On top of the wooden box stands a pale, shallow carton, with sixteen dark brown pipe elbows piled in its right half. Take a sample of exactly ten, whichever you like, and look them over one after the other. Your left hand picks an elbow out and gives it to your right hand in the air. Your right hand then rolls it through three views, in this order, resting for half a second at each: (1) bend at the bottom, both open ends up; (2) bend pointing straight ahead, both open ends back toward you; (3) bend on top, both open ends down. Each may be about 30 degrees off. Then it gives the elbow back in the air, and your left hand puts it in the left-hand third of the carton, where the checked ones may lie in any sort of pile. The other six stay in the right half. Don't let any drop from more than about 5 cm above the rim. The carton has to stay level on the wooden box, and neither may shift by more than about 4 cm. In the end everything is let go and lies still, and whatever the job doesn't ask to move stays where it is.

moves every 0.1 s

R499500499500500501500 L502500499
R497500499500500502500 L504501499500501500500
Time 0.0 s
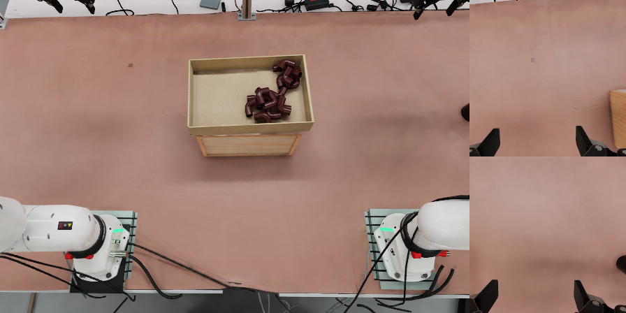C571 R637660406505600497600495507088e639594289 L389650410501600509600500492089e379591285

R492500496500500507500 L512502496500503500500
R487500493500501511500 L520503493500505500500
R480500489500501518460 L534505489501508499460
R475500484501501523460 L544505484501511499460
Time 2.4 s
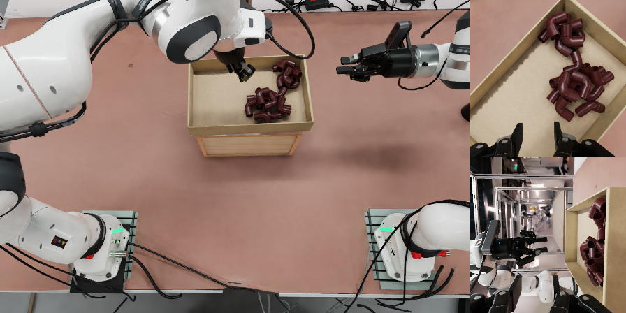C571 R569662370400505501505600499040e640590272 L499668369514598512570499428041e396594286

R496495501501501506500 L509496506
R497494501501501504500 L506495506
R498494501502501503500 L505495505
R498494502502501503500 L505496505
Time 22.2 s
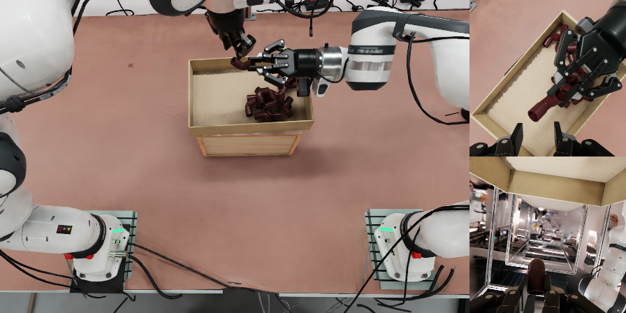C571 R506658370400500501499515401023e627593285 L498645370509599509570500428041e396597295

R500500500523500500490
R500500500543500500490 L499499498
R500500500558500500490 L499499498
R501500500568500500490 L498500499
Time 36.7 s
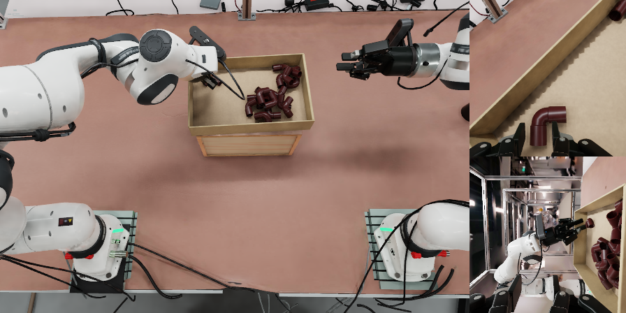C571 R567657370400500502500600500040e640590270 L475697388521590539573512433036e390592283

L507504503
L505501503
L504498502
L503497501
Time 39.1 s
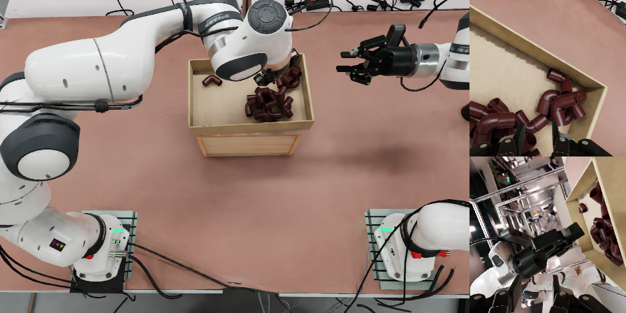C571 R567657370400500501500594466040e640590271 L532683376519594527580469552036e412609305

L536498503491476493500
L518497506495487496500
L508495505497494497500
L503494502498498498500
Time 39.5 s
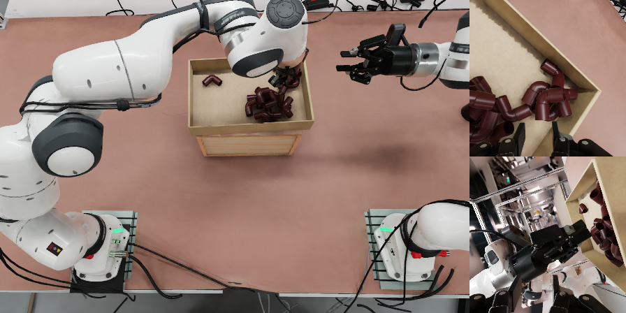C571 R567657370400500501500594466040e640590271 L539684378519595525570469564036e418615308

L501494499
L501494498
L501495497
L501496497
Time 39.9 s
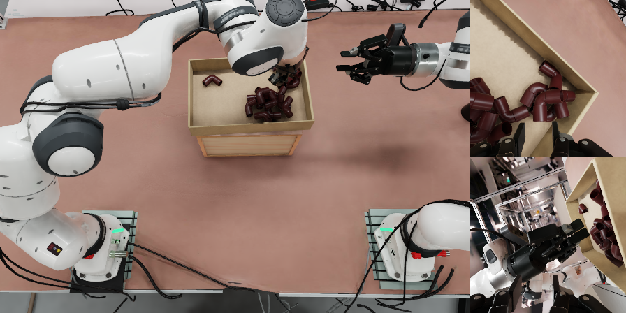C571 R567657370400500501500594466040e640590271 L539683378519595525570469565036e418615308

L501497496
L501499495
L501500496
L500500497
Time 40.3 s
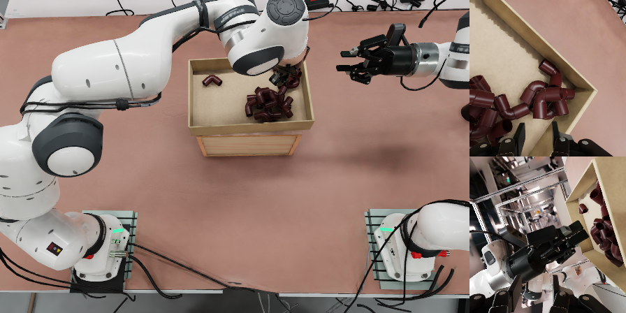C571 R567657370400500501500594466040e640590271 L539683378519595525570469565036e418615308

hold
hold
hold
hold
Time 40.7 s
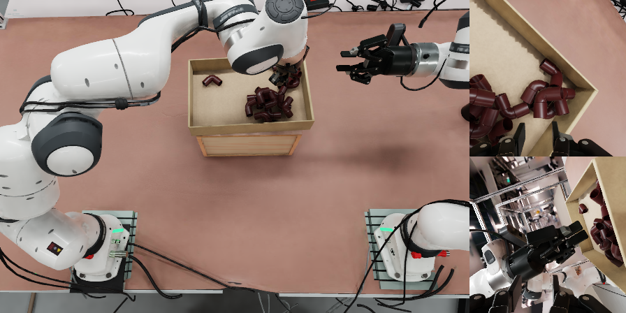C571 R567657370400500501500594466040e640590271 L539683378520595524569469565036e418615308

hold
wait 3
L500503501500501500505
L500505501500501499505
L501511504499502498505
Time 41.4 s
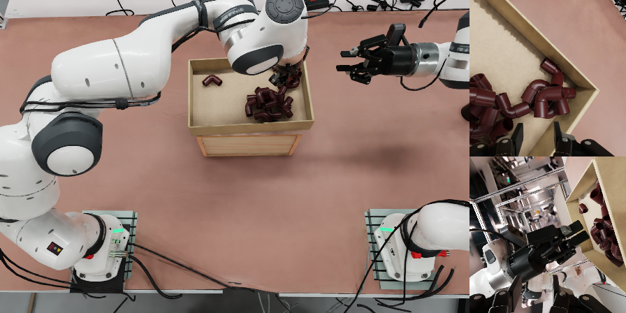C571 R567657370400500501500594466040e640590271 L539683377520595523569470566040e418615309

L502517506499502497500
L504521508499503496500
L505523508499503496500
L505518506500503497500
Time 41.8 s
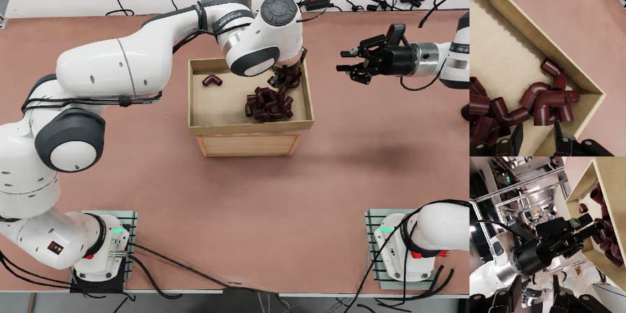C571 R567657370400500501500594466040e640590271 L539689379522595521569469566041e418616311

L505513504500502498500
L504505502
L503501501
L503498501
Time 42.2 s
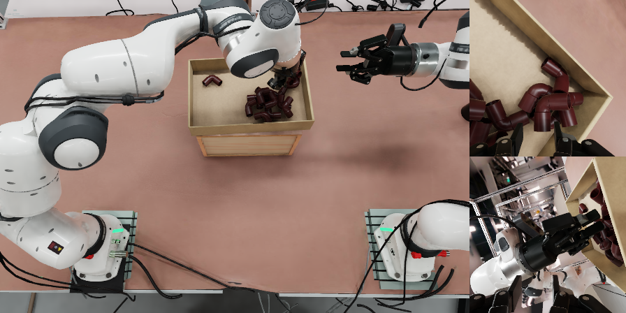C571 R567657370400500501500594466040e640590271 L540692380523595520569470566041e418617312

L503498501
L503498502
L503498502
L503501502
L502504502
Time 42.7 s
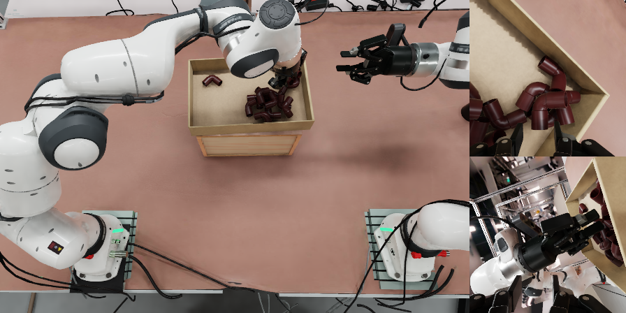C571 R567657370400500501500594466040e640590271 L541691380524595521569468565041e418618312

L503510503
L504516504
L504517505
L503515505
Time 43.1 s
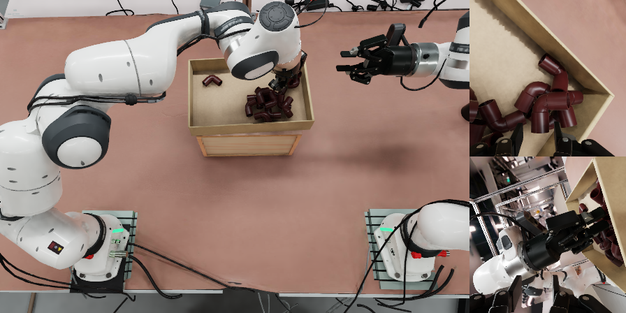C571 R567657370400500501500594466040e640590271 L541695380524595520569469565041e419619313

L502510505
L501504504
L501501504
L501500504
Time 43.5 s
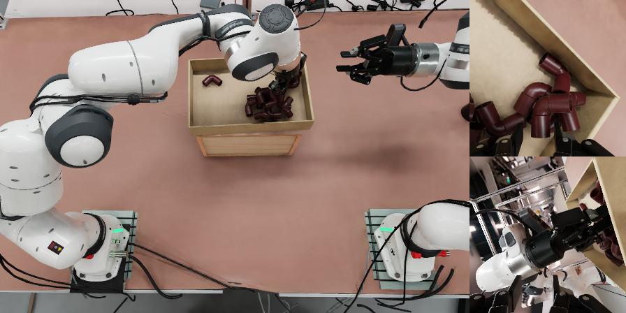C571 R567657370400500501500594466040e640590271 L542697380525595519569469565041e419620313

L501500504
L500499503
L500498503502500500460
L500498503502500500460
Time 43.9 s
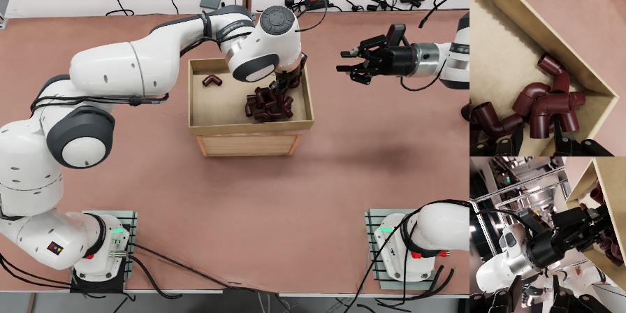C571 R567657370400500501500594466040e640590271 L542697381525595520569468565033e419620313

L499498503501500500460
L499499502501500500476
L499499501501500500478
L499500500500500500478
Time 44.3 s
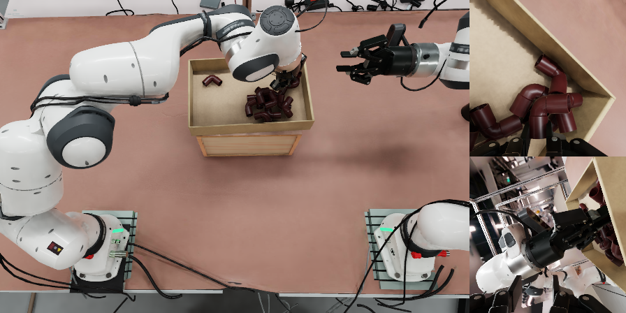C571 R567657370400500501500594466040e640590271 L542696381525595521570467564022e419620313

L499500500500500500478
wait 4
L498499499
L498498499
L497488498
L496478497
L490461495501504502490
L484449491501509504490
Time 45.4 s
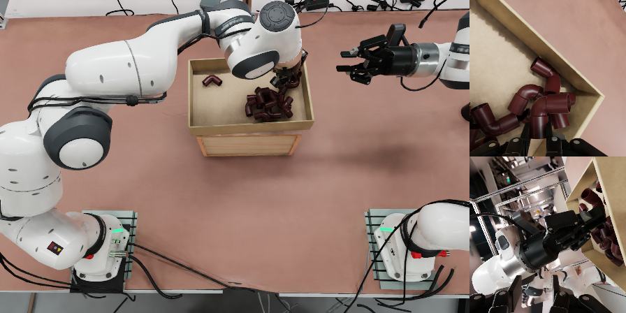C571 R567657370400500501500594466040e640590271 L542691382525594523571466562022e418618312

L472445486502523510490
L463446483503535514490
R489501500 L451455480503545517490
R478501500 L444463479502551519490
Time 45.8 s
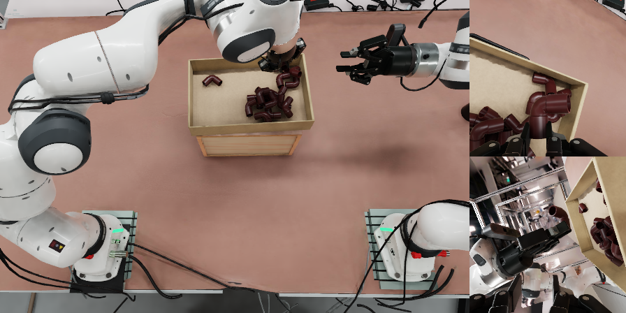C571 R567658370400500501500594466040e640590271 L531674381518596523592475530022e413611308

R452500501 L438470477501554519490
R429498502 L435473475501556520490
R411497502 L434475473500557519490
R403497503 L434475472499557519490
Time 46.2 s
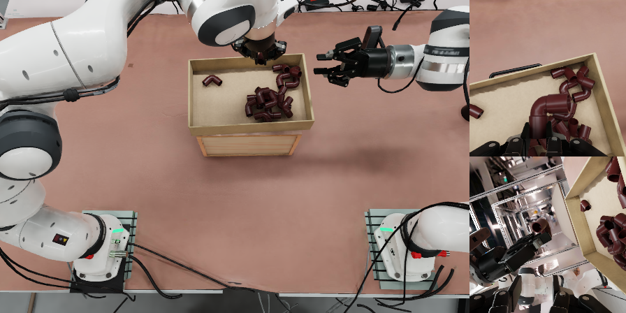C571 R548658368400502501501594467040e637590271 L514665378510598518596495472022e405604304

R408497506 L442478473498553517490
R416499510 L450482475498550516490
R439501514499501503500 L466489479497536511490
R459503517499501504500 L479495481497524507490
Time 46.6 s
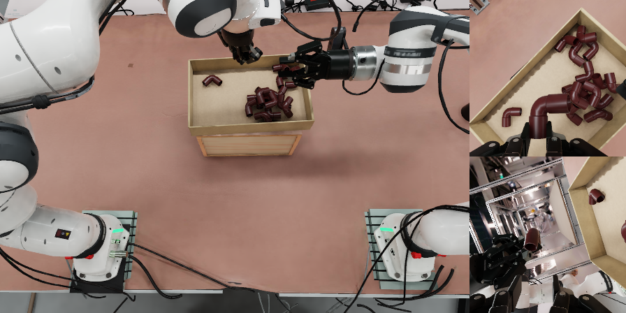C571 R525656366400503500503594467040e633591273 L500658375502599517572510432022e399599298

R477503518499502504500 L489500484496513503490
R488503518499502504500 L494502485496507501490
R491502515500502503500 L496502487496503500490
R492501513500502503500 L496501487496502500490
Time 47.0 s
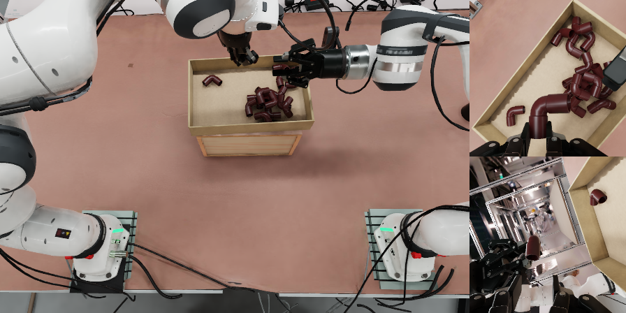C571 R523657368400503500503594466040e632591277 L499659374501599516567511427022e398599297

R493500512500502503500 L497500488496501499490
R493500511500502503500 L497499488496501499490
R493501510501502503500 L497499491
R494502507 L496499494
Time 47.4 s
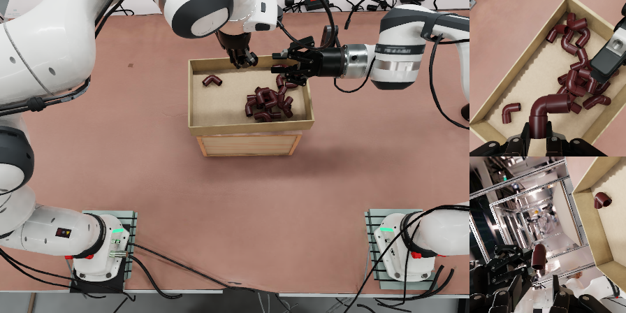C571 R522657370400501502500594466040e632591278 L499659372502599513566508426022e398598297

R496502504 L497499496
R499501502 L499500498
hold
R502498499
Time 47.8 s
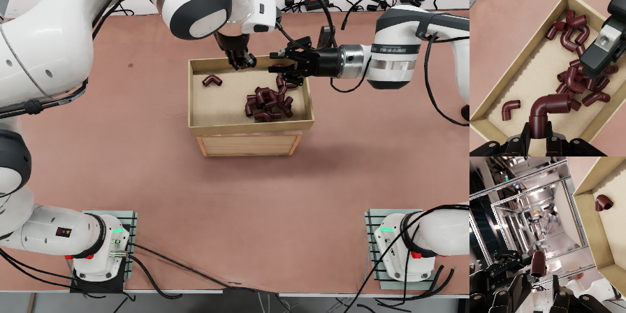C571 R520658371400500502499594466040e631592280 L498658371501599513566509426022e397598296

R502498499
R502498498
R502498498
R502498498
R502498497
R501498497
R501498497
R498498497
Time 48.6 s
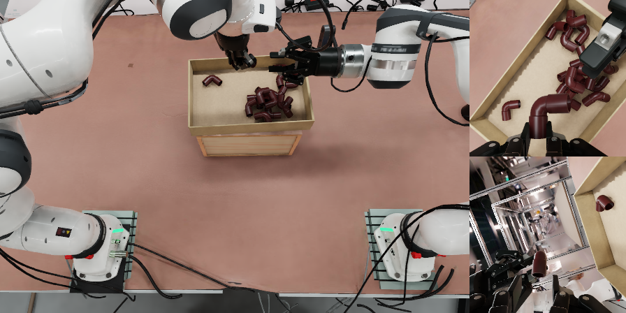C571 R520657371400500502499594466040e631592280 L498658371501599513566509426022e397598296

R495499498
R488500499499501499500
R482500500
R481500501499501498500
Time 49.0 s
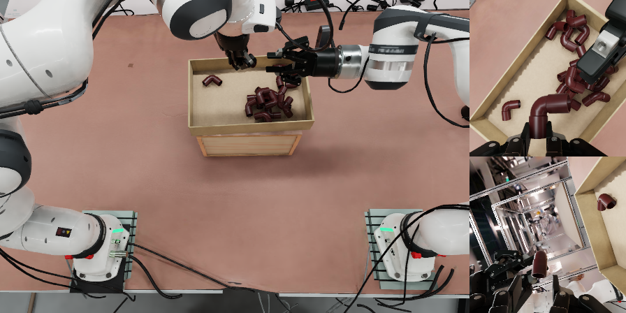C571 R518657370400500503499594466040e631592280 L498658371501599513566509426022e397598296

R481500502
R486501503
R490502503
R493503504
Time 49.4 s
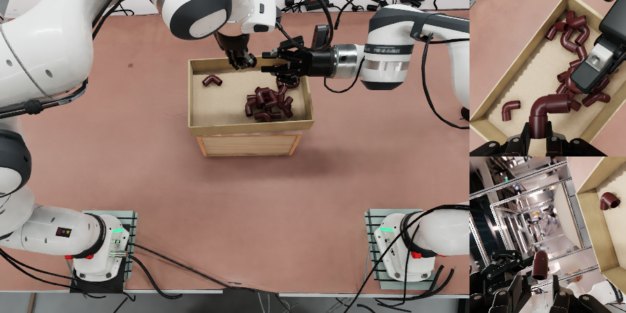C571 R515656370400501503500595467040e630592279 L498658371502599513566509426022e397598296

R495504504
R495504504
R495504504
R492503504
R490503504
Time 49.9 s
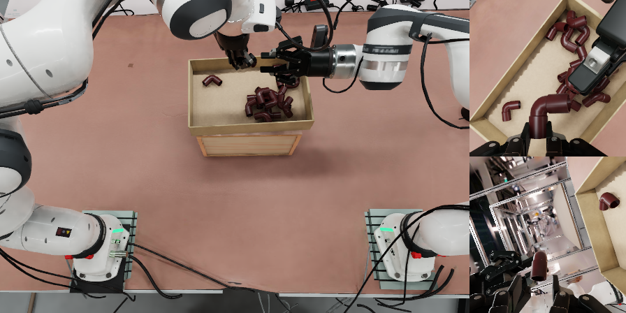C571 R514656370400501503500594467040e630592280 L498659371502599513566509426022e397598296

R484503504
R480502504
R481502503
R483502503
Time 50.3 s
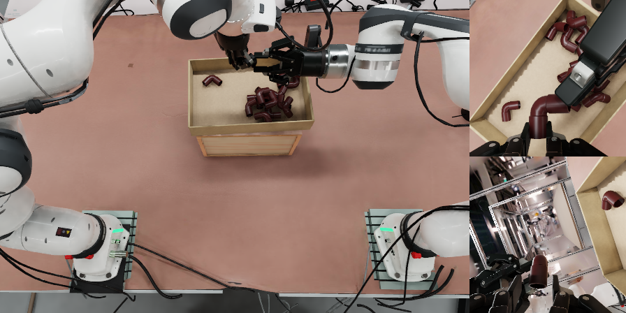C571 R509657370400501503500594466040e629593282 L498659371502599513566508426022e397598296

R489502503
R494502503
R498502503
R499501502
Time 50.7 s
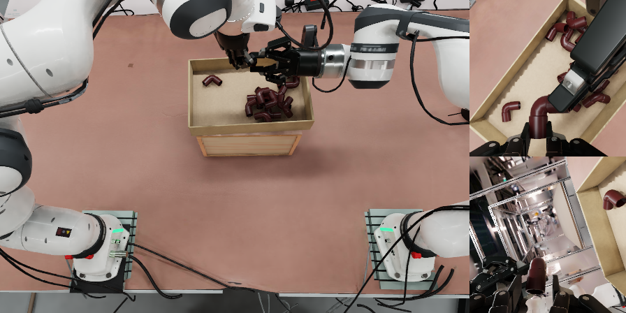C571 R507657371400501503500594466040e628593283 L498658372502599513566508426022e397598296

R499501501500501500460
R499501501500501500460
R499501500500500500460
R500500499501500500477
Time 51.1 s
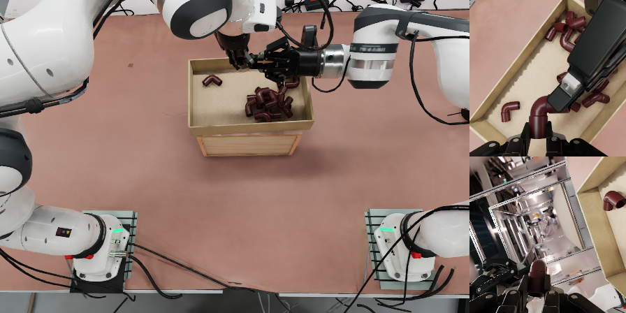C571 R507657371400501504500594465022e628593284 L498659371502599513566508425022e398598296

R500500499501500500477
R500500499501500500477
hold
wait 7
L500499500501500500519
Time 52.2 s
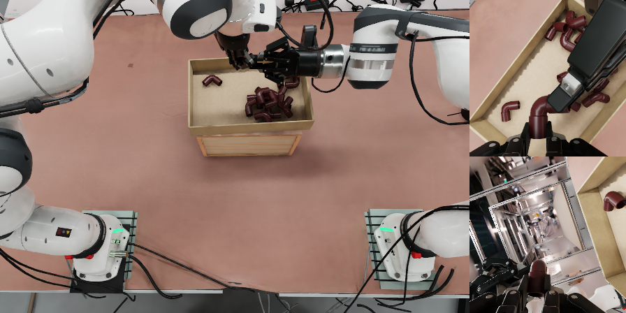C571 R507657371400501504500594466022e628593284 L498659371502599512566508425022e398598296

L500499500501500500519
L500499500501500500519
L500499500501500500513
R502500502
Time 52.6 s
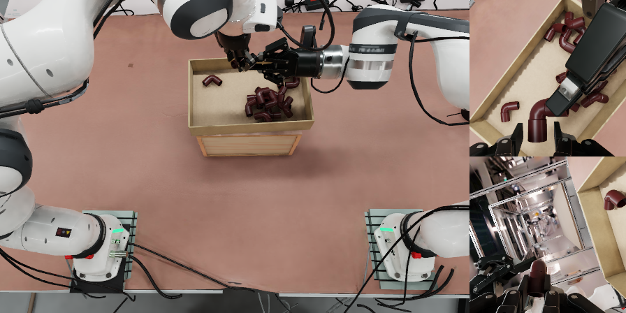C571 R507657371400501503500594467022e628593284 L499658371502599513566508425041e398598296

R503500503 L498501501
R503500503 L498501501
R502500502 L498501501
L498501501
L498501501
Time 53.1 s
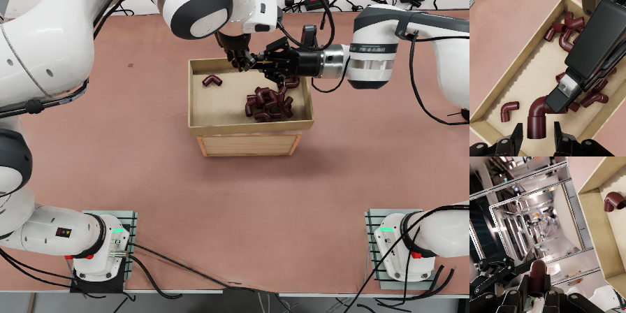C571 R507657371400501504500594467022e628593284 L499658371502599513566508425041e398598296

L498501501
L498500501
L498499501
L497486499
L497474497
R501500500490500500490 L497462495
R501500500482500500490 L496454492
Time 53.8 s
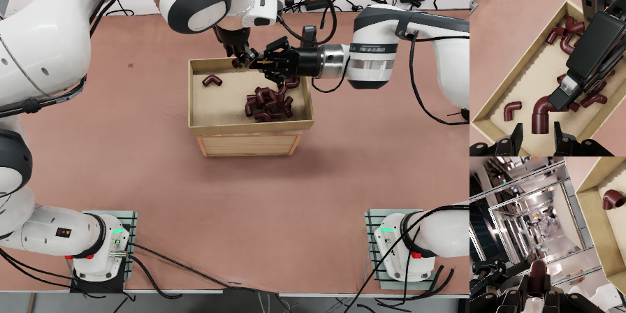C571 R507657371400501504500592461022e628593284 L499653372503599513567508426041e398598296

R500500500467499500490 L497462492500500500500
R500500499456499501490 L498474493500500499500
R500500499449499501490 L497488494499499497500
R500501499446498501490 L496496494498499496500
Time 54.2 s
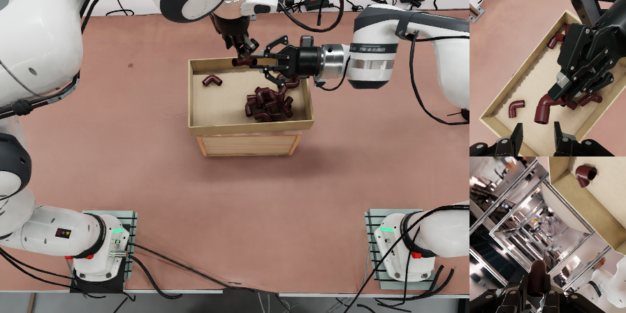C571 R507657371400501503498565424022e628593284 L499645371504599515567508427041e398597295

R500501499445498501490 L496499494498498494500
R500501498444498501490 L494500494498498493500
R500501498453498500490 L493501493499498493500
R500500498461498500490 L492501492499498494500
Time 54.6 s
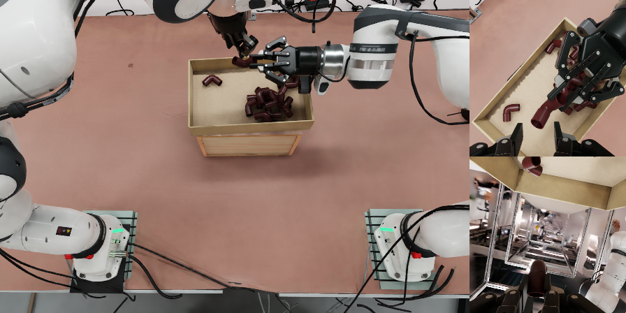C571 R507657372400501503497515401022e628593284 L499646372511598514570502429041e396596292

R500500498477498500490 L491500492500499496500
R500500498488498500490 L492500492
R500500498496497500490 L493499492
R500500498 L495499492
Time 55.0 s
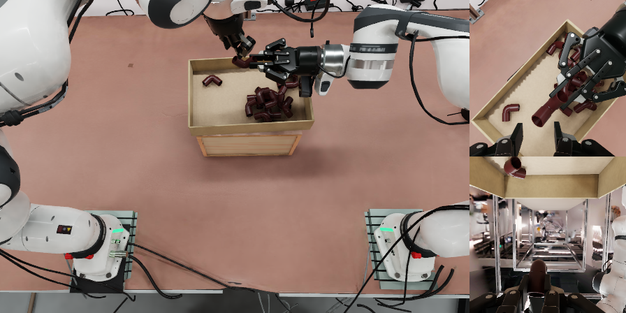C571 R507657372400501503497500400022e628593284 L498646371513598515572501430041e395595289

R500500497 L496499493
R500500497 L496499495
R500501497 L497499497
R499501498 L498499498
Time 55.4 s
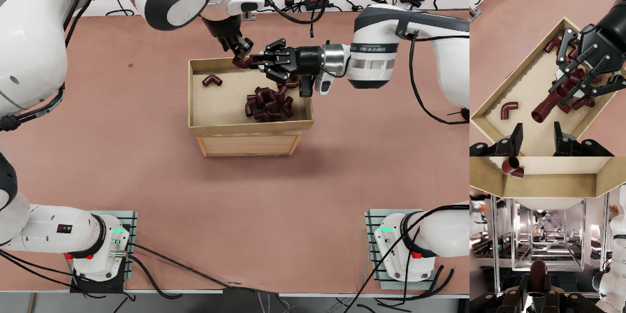C571 R508657371400501501499500400022e628593284 L497646370514598514571500429041e394594287

hold
hold
hold
hold
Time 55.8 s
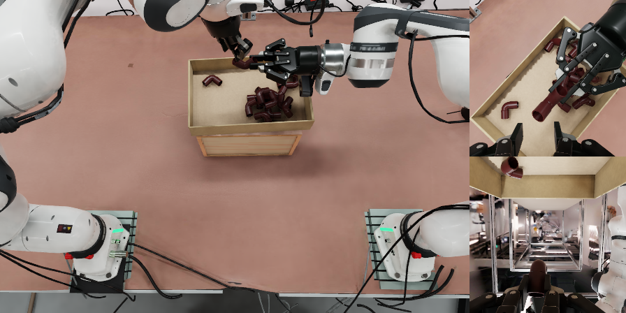C571 R507657371400501500500500400022e628593285 L497645370513598514571501429041e394594286

R499500500511500500490
R500500500522500500490
R500501500543500500490
R501501501559500501490
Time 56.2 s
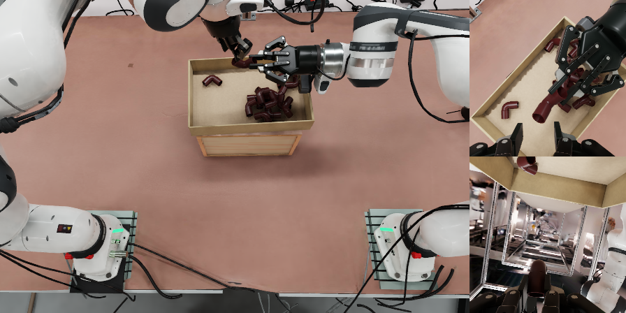C571 R507657371400501500500526403022e628593285 L497645370513598514571501429041e394594286

R501502501569500501490
R501501501573500501490
R500501501575500501490
R500500500575500501490
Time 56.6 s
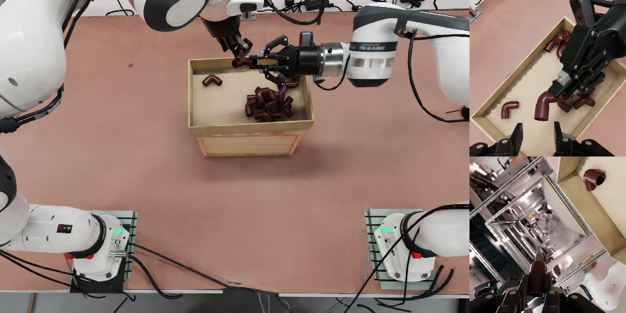C571 R507657371400501500501579439022e628593285 L497645370513598514571501429041e394594286

R500500500565500500490
R500500500553500500490
R501500500534500500490
R501500500519500500490
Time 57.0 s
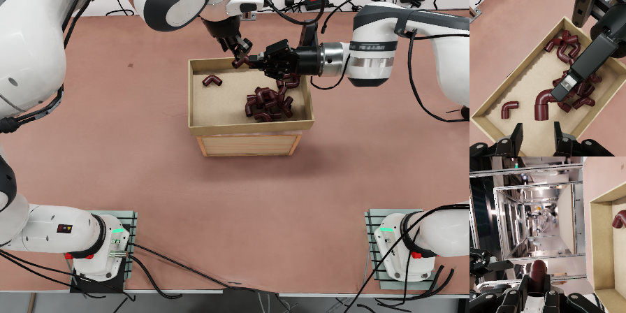C571 R507657371400501501501600492022e628593285 L497645370513598514571501429041e394594286

R501500500510500500490
R501500500506500500490
R501500500504501500490
R501500500503501500490
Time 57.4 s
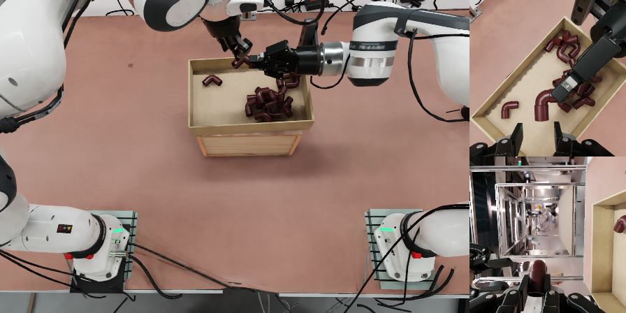C571 R507657371400501500501600498022e628593285 L497645370513598514571501429041e394594286

hold
hold
hold
hold
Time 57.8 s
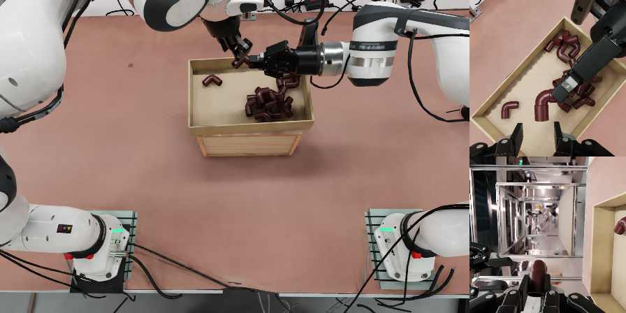C571 R507657371400501500501600500022e628593285 L497645370513598514571501429041e394594286

hold
hold
R501501500511501500490
R501500500522500500490
R500500500542500500490
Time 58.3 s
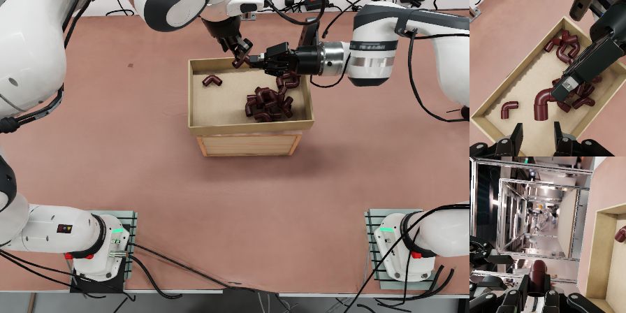C571 R507657371400501501501599515022e628593285 L497646370513598514571500429041e394594286

R500500499557500500490
R500500499567500500490
R500500499570500500490
R500499499572500500490
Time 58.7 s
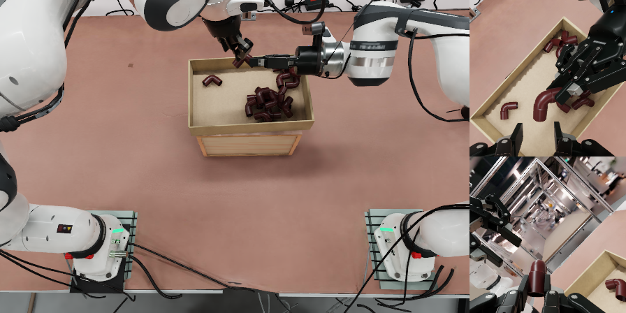C571 R507657372400501501501567574022e628593285 L497646370514598514571500429041e394594287

R500499498573500500490
R500499498562500500490
R500499498551500500490
R500498498531500500490
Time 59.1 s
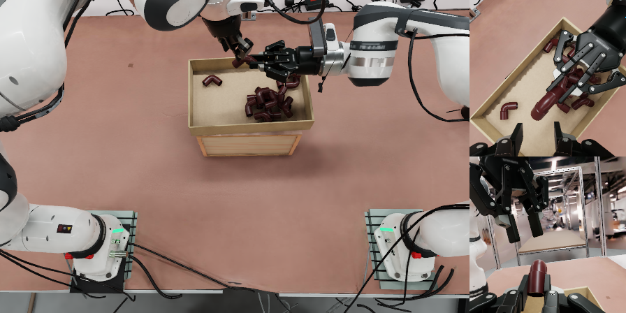C571 R507657372400500501501509600022e628593285 L497645370514598514571500429041e394594287

R500498498516500499490
R500498498506500499490
R500498497
R499498497
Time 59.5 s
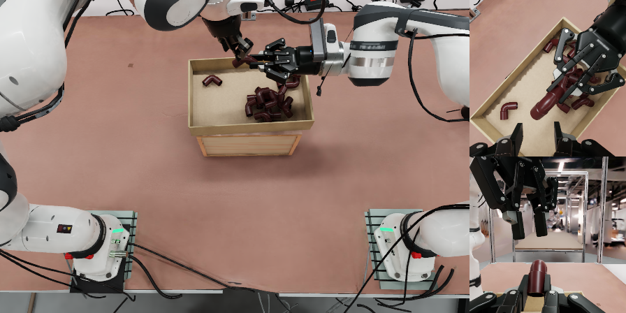C571 R507657372400500501501500600022e628593285 L497645370514598514571500429041e394594287

R499498497
R500498497
R500498498
R501498499
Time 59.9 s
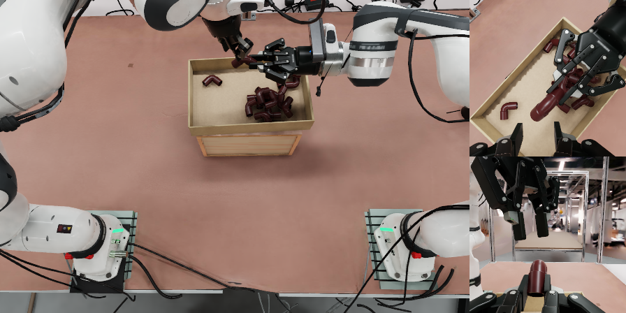C571 R507657371400501501501500600022e628593285 L497645370514598514571500429041e394594287

hold
hold
R501501499
R501502499
R500502498
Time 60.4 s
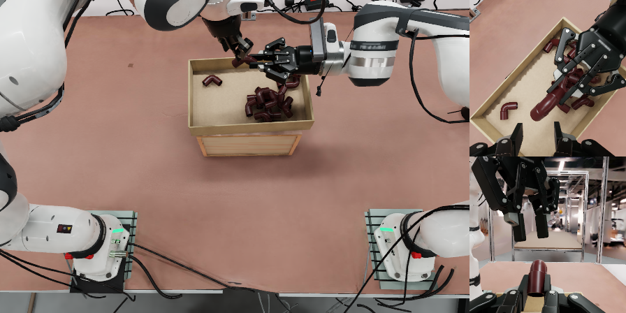C571 R507657371400501501501499600022e628593284 L497645370514598514571500429041e394594287

hold
hold
hold
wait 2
R500499500488500500490
